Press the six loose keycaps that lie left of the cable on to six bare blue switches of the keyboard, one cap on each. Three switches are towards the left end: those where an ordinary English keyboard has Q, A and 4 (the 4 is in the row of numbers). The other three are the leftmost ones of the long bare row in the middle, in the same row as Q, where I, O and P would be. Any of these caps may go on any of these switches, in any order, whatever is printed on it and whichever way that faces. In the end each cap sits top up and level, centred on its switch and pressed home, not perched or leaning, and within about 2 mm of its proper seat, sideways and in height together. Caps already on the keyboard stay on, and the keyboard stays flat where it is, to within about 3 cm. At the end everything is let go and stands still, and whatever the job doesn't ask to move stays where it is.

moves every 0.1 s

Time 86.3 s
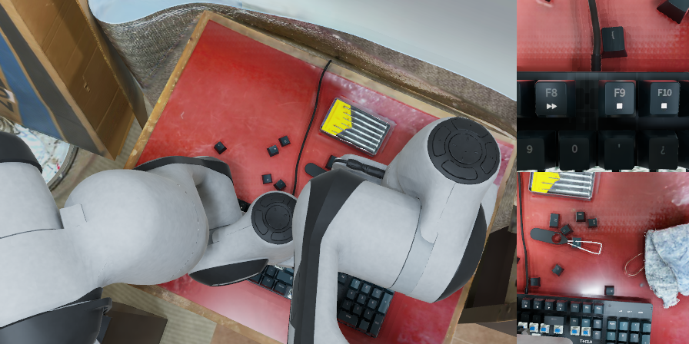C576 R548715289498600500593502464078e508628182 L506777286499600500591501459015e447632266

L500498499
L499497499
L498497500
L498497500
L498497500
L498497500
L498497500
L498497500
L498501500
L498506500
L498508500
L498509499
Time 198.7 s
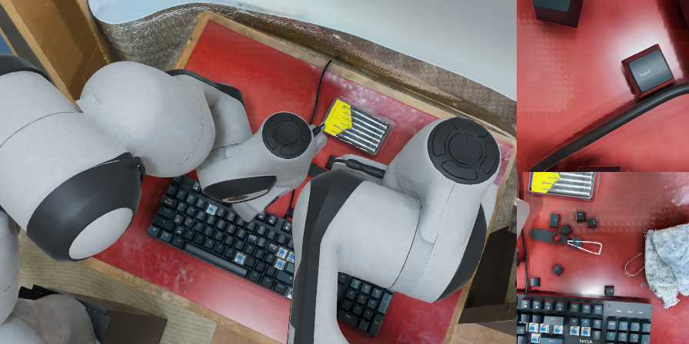C576 R548715289498600500593502464078e508628182 L510787317500600500429500429014e449644291

L487475496
L485470494500500500500
L479466490500493500500
L474463488500485499500
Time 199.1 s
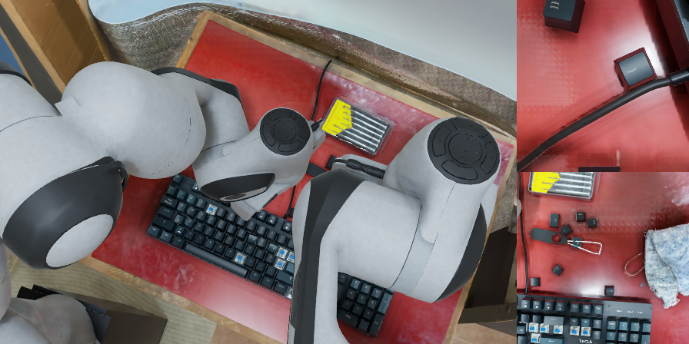C576 R548715289498600500593502464078e508628182 L509781317500600500432500427014e445640288

L465464483500472499500
L457466479500463500500
L452472476500452500500
L450476475500446500500
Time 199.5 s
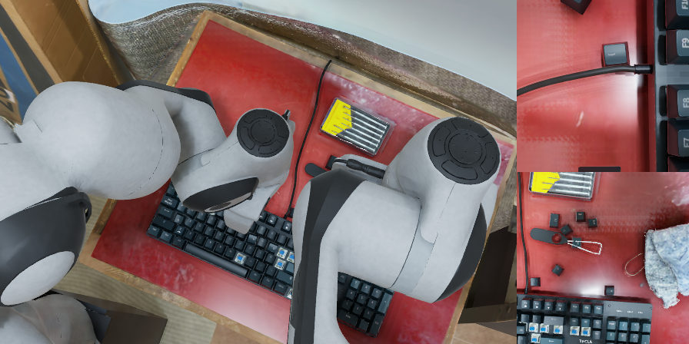C576 R548715289498600500593502464078e508628182 L500774313499600499463499407014e439633280

L452483476501439500500
L454487477501436499500
L459493479502434499500
L463496481502434498500
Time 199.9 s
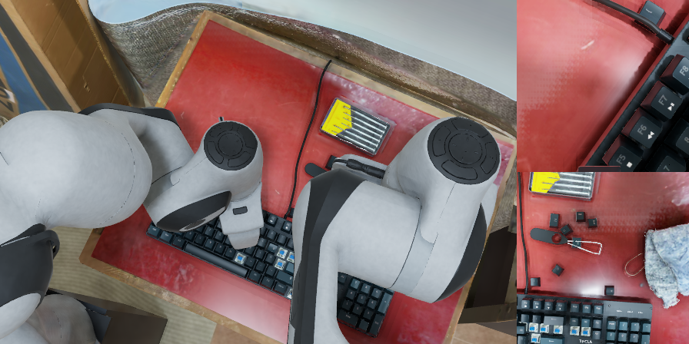C576 R548715289498600500593502464078e508628182 L489772307498600499527499404014e434628273

L467500483502437498500
L471502485502440498500
L475505488502447498500
L479506490502453498500
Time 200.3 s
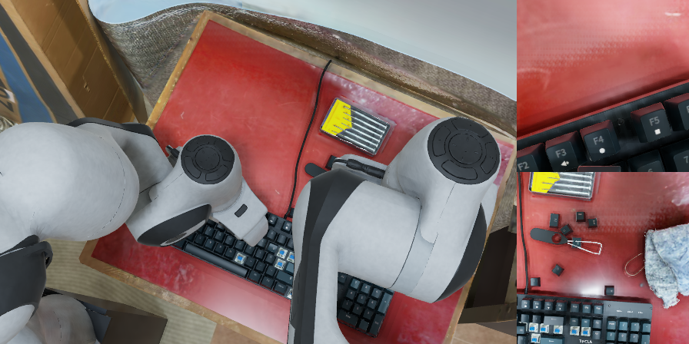C576 R548715289498600500593502464078e508628182 L482774304498600499577501436014e433628271

L484506492502465498500
L488507494501475498500
L491507496501486498500
L493507497501493498500
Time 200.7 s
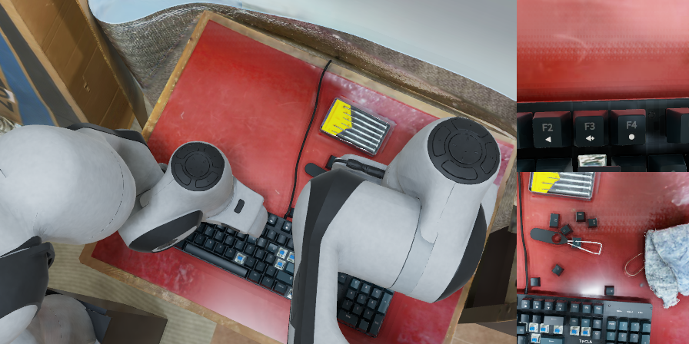C576 R548715289498600500593502464078e508628182 L480775303498600499590501457014e434628270

L494506497501496498500
L495505497
L496504497
L496503497
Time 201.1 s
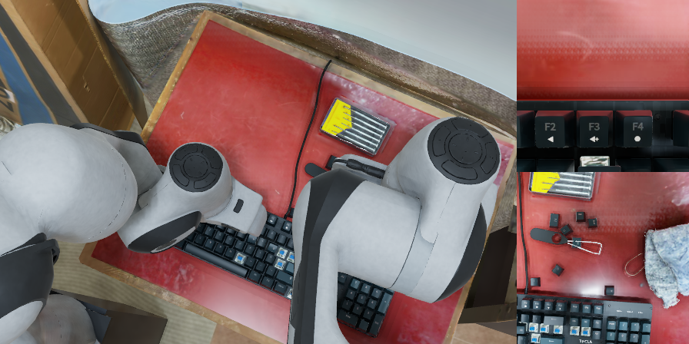C576 R548715289498600500593502464078e508628182 L479776303499600500591501459014e435628271

L496502497
L496502497
L497502498
L498501499
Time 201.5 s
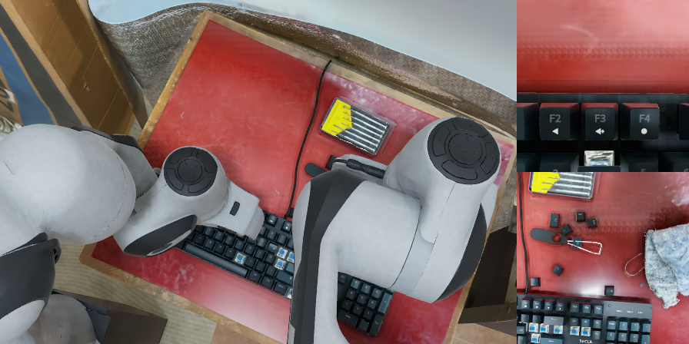C576 R548715289498600500593502464078e508628182 L478776302500600500591500459014e435628271

hold
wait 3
L501502501
L501504500
L501505500
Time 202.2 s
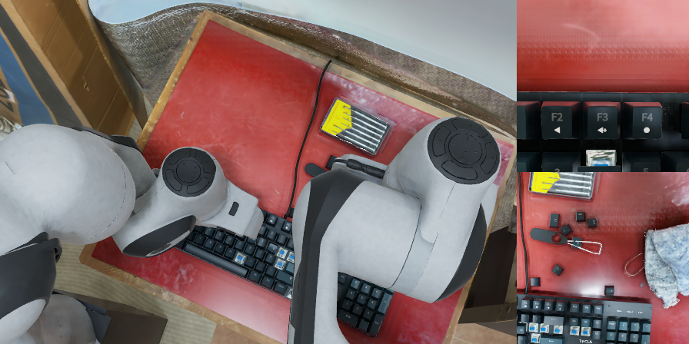C576 R548715289498600500593502464078e508628182 L478777302500600500591500459014e435628271

L501507500
L501507501
L501506501
L502505502
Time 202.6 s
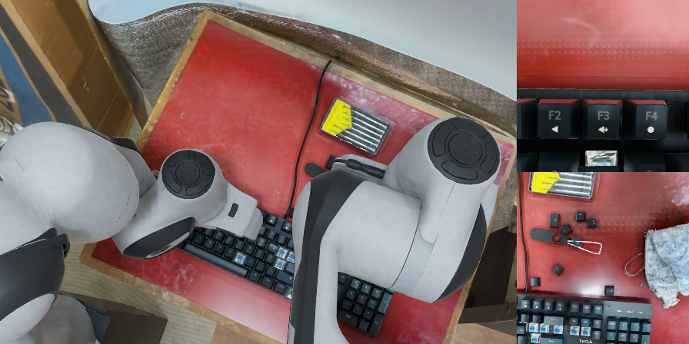C576 R548715289498600500593502464078e508628182 L478778302500600500592500460014e436629272

L502505502
L502505502
L502506502
L502505502
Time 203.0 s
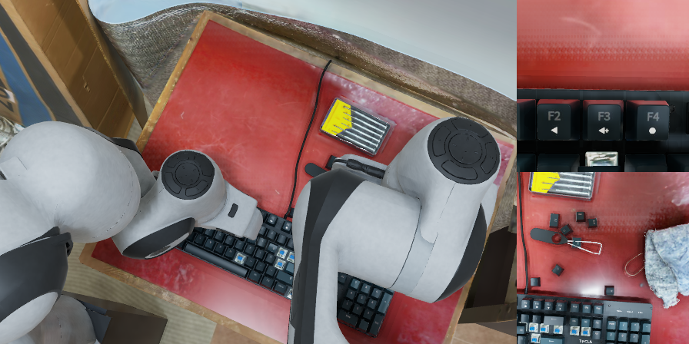C576 R548715289498600500593502464078e508628182 L478779302501600501592500460014e437629273

L502504502
L502504502
L502504502
L501504502
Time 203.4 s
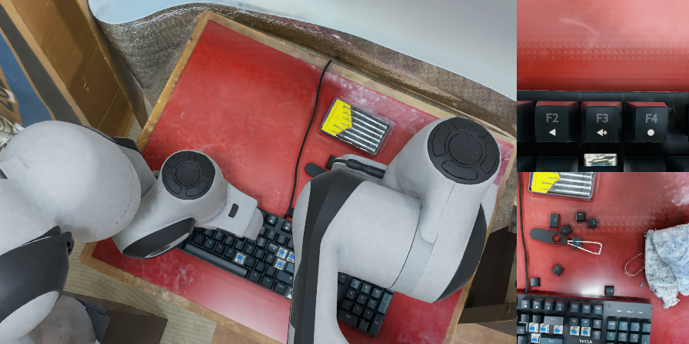C576 R548715289498600500593502464078e508628182 L478779302501600501591500459014e437630273

L501504501
L500503500
hold
hold
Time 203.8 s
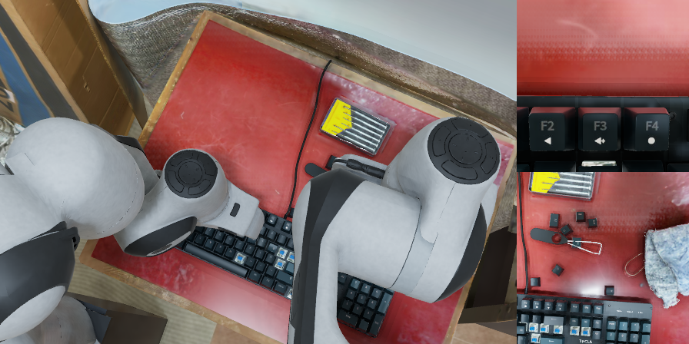C576 R548715289498600500593502464078e508628182 L479780302500600500591500459014e438630274

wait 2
L499500500499500501514
L500499500
L499498499
L499497498
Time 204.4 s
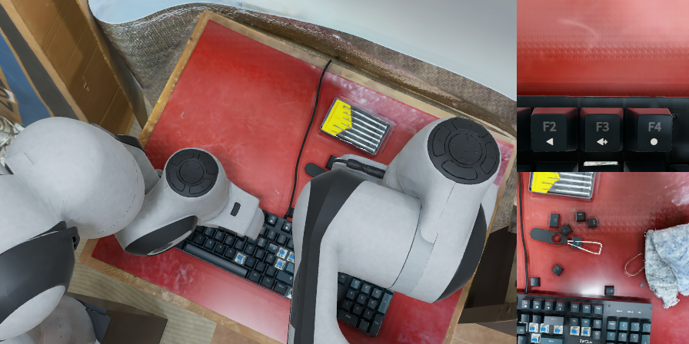C576 R548715289498600500593502464078e508628182 L478780302500600500591500459019e438630274

L499492497
L499487496
L499478496
L500469495
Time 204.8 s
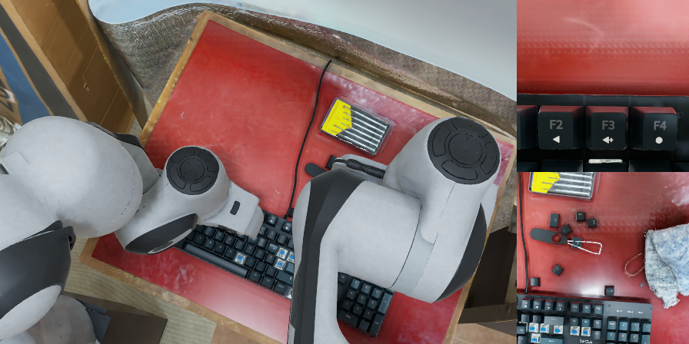C576 R548715289498600500593502464078e508628182 L478779302498600499592501460024e436629273

L504453490501501499510
L507439487502502498508
L507433482502502498512
L506433478503501497509
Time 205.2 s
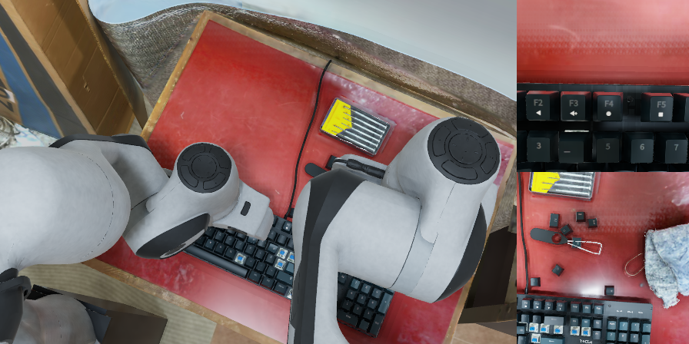C576 R548715289498600500593502464078e508628182 L482768299497600498592502460036e429625263

L504443475503501497507
L503454473502501497500
L499467476502500497500
L498476481
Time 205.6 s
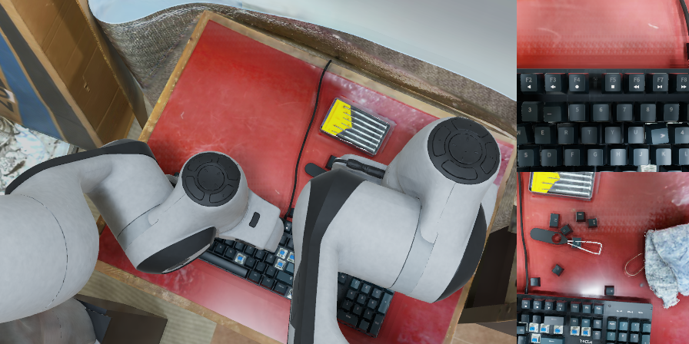C576 R548715289498600500593502464078e508628182 L485757294498600499591502458039e419622251

L495484486
L494488490
L493490493
L493491494
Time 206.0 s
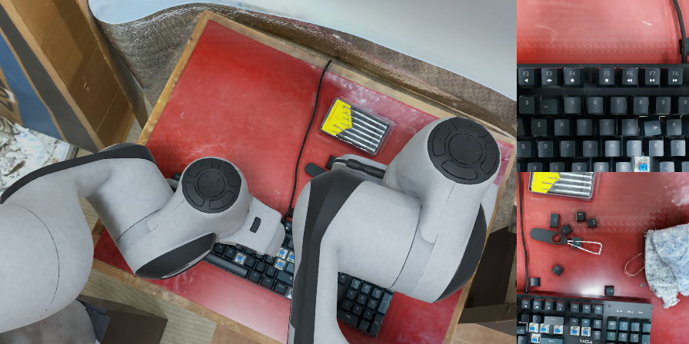C576 R548715289498600500593502464078e508628182 L486756292498600500591502458039e417622249

L494490494
L494490494
L495490495
L496489497
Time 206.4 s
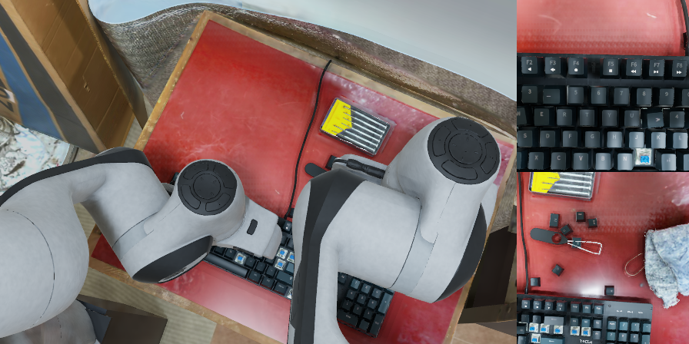C576 R548715289498600500593502464078e508628182 L484755291498600499592501460039e415622248

L499490500
L500492501
L501496502
L502500501
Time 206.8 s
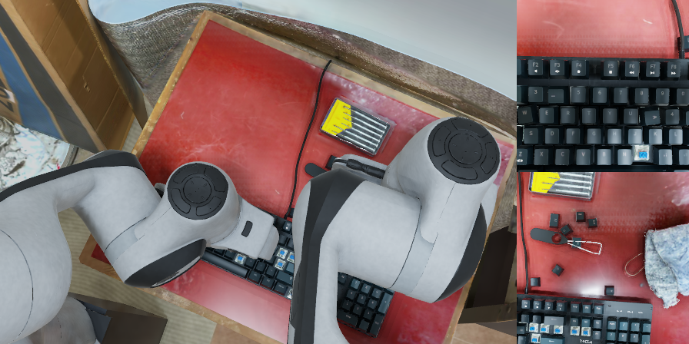C576 R548715289498600500593502464078e508628182 L484752291500600501591500460039e412622245

L502502501
L502503500
L502503500
L502503500
L502503500
L502503500
L502503501
L502503501
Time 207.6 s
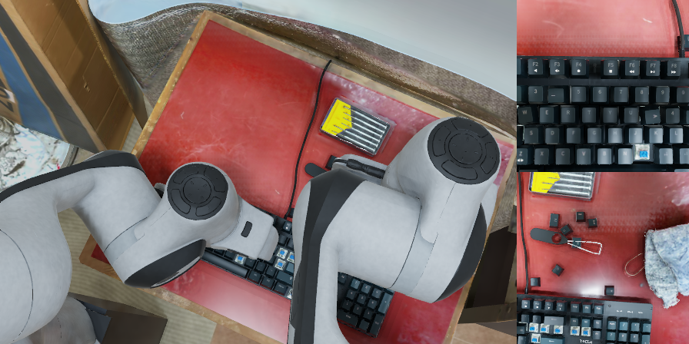C576 R548715289498600500593502464078e508628182 L483753290500600500591500459039e412622245

L502502501
L503501502
L503500502
L503499502
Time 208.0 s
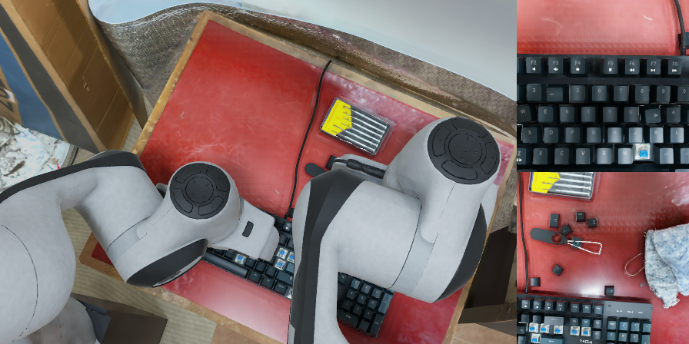C576 R548715289498600500593502464078e508628182 L484753290500600500591500459039e413622246

L502499502
hold
hold
hold
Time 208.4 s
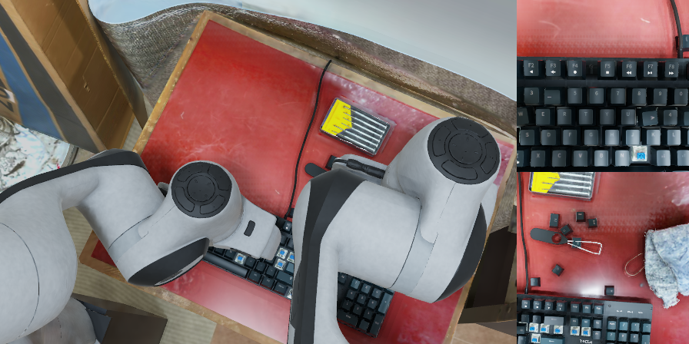C576 R548715289498600500593502464078e508628182 L484753291500600500591500459039e413622246

hold
hold
hold
hold
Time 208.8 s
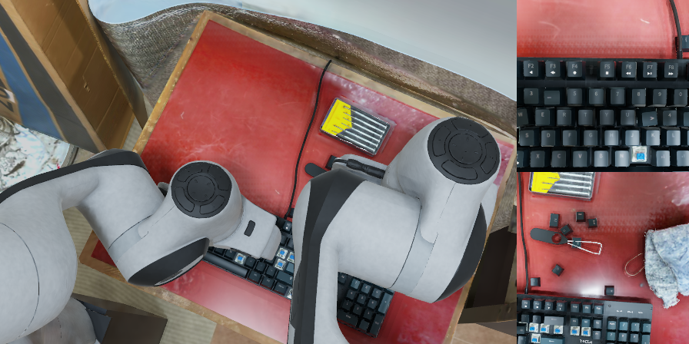C576 R548715289498600500593502464078e508628182 L484753291500600500591500459039e413622246

hold
hold
hold
hold
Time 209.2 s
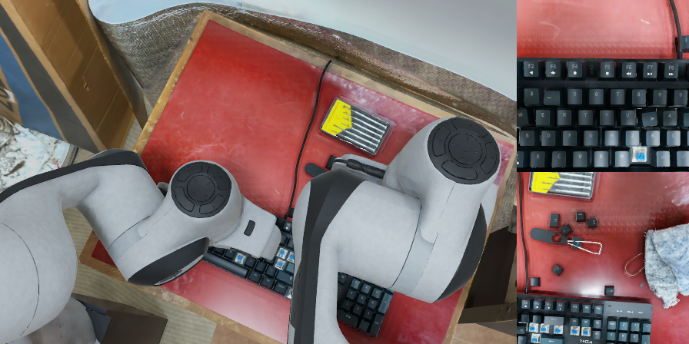C576 R548715289498600500593502464078e508628182 L484753291500600500591500459039e413622246

hold
hold
hold
hold
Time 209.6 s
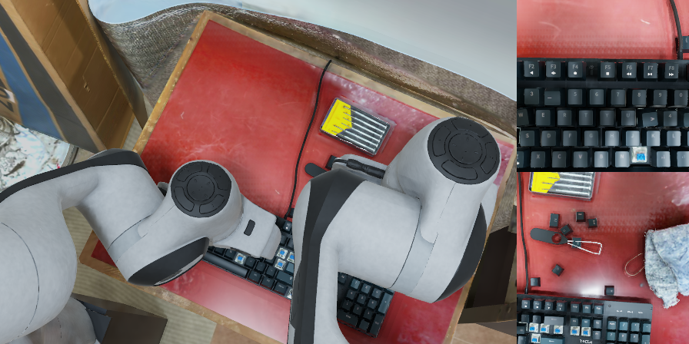C576 R548715289498600500593502464078e508628182 L484753291500600500591500459039e413622246

done
